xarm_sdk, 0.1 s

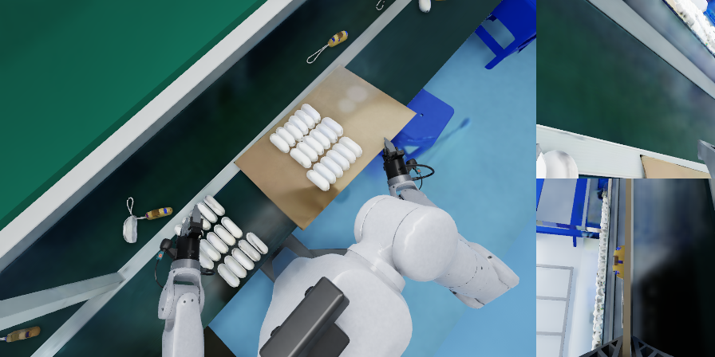R 78 -585 71, 78 -60 -15, -19 1 -98, 3. L 373 76 150, 68 -59 -44, -9 -66 74, 83. Camera 164 -44 927, 15 -16 -98, -73 -69 0
right.set_servo_cartesian([77.8, -584.9, 70.9, -98.8, -6.2, -126.6])
right.set_gripper_position(30)
left.set_servo_cartesian([373.0, 76.1, 150.4, 120.6, -30.6, 32.6])
left.set_gripper_position(850)

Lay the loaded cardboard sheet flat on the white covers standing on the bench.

right.set_servo_cartesian([77.9, -584.8, 70.8, -98.8, -6.2, -126.6])
right.set_gripper_position(0)
left.set_servo_cartesian([364.0, 11.5, 147.7, 117.4, -24.9, 29.7])
